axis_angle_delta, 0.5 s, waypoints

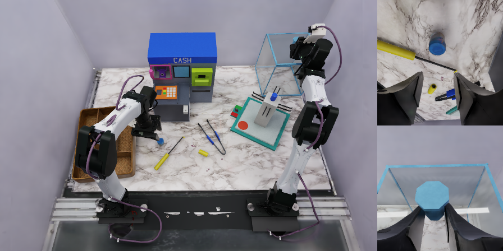R 651 -452 270, 100 3 -6, 3 -100 -1, 26. L 299 174 100, 1 -1 -100, 99 -14 1, 43. Camera -160 21 979, 49 1 -87, 0 -100 -1

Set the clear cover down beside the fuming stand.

right position: -0.1 0.0 -1.2; rotation: -0.32 -0.91 0.28 1.8; gripper: 0.0
left position: 0.0 0.0 0.0; gripper: 4.3
